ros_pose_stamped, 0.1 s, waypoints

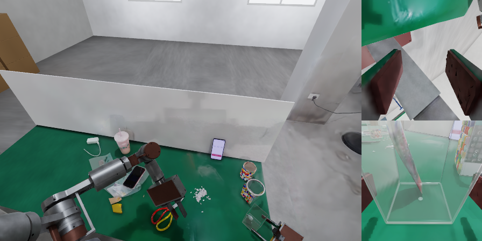R 350 -374 39, 74 64 -20, 66 -75 0, 84. L 345 2 170, -58 -51 -63, 0 -78 63, 39. Base. Camera 59 -2 950, 75 0 -66, 0 -100 0
right_pose: {position: {x: 0.3496, y: -0.3736, z: 0.0393}, orientation: {x: -0.726, y: -0.274, z: -0.591, w: 0.220}}
right_gripper: {position: 0.0840}
left_pose: {position: {x: 0.3446, y: 0.0024, z: 0.1699}, orientation: {x: 0.898, y: -0.101, z: -0.289, w: 0.315}}
left_gripper: {position: 0.0387}
base: {forward: 0.0000, left: 0.0000, turn_left: 0.000}

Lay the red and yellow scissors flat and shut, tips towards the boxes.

right_pose: {position: {x: 0.3405, y: -0.3809, z: 0.0487}, orientation: {x: -0.727, y: -0.271, z: -0.591, w: 0.219}}
left_pose: {position: {x: 0.3449, y: 0.0021, z: 0.1701}, orientation: {x: 0.899, y: -0.102, z: -0.285, w: 0.318}}
left_gripper: {position: 0.0369}
